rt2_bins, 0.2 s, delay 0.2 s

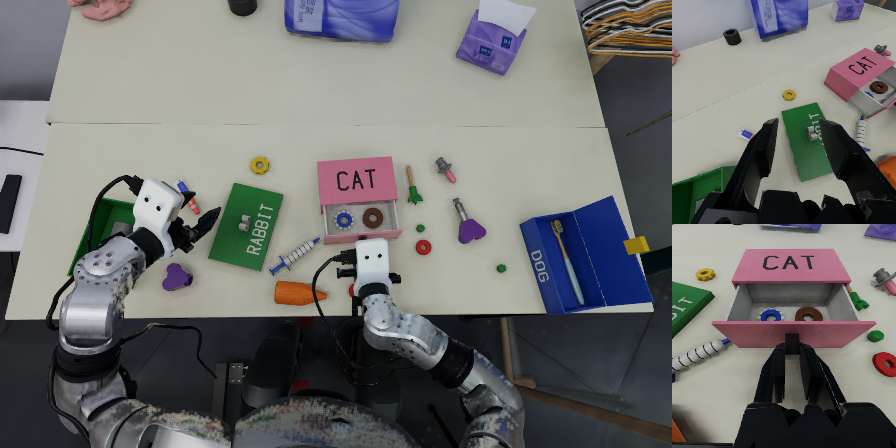R 301 -9 33, 78 23 -58, 28 -96 0, 14. L 293 259 139, 78 -29 -55, -35 -94 0, 45. Camera 146 34 691, 27 2 -96, 19 -98 3

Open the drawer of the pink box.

0 123 127 128 128 128 128 218 128 128 128 128 128 128 115
